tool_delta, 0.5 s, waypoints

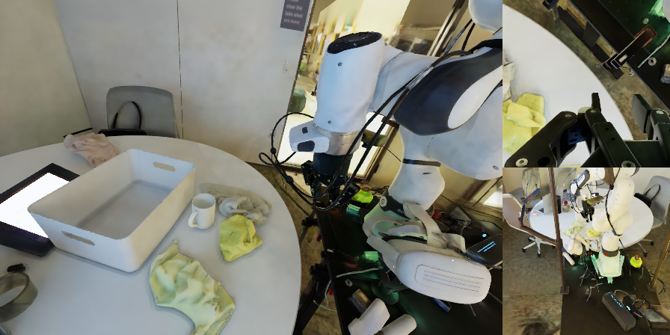R 225 310 382, 23 97 12, 62 -5 -78, 37. Camera 594, 7 53 85, 99 -14 0

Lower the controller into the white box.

R454572535503503458501
